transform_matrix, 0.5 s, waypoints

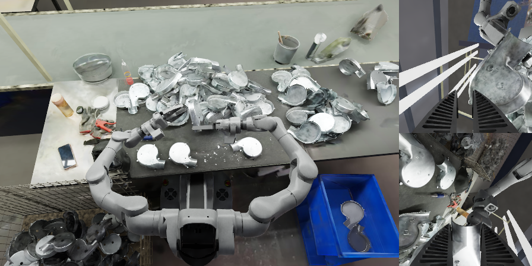R 516 12 292, 7 96 -29, -50 28 82, 58. L 597 96 355, 41 -85 34, -3 -38 -92, 29. Camera -107 13 1402, 47 -1 -88, 2 -100 2
right matrix: -0.865 -0.496 0.071 0.516 -0.085 0.284 0.955 0.012 -0.494 0.821 -0.288 0.292; gripper: 0.058
left matrix: -0.911 -0.032 0.411 0.597 -0.369 -0.382 -0.848 0.096 0.184 -0.924 0.336 0.355; gripper: 0.029

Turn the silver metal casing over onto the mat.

right matrix: -0.672 -0.739 -0.052 0.485 -0.489 0.390 0.780 -0.040 -0.556 0.550 -0.623 0.211; gripper: 0.018
left matrix: -0.911 -0.039 0.411 0.588 -0.368 -0.371 -0.852 0.118 0.185 -0.928 0.324 0.364; gripper: 0.030
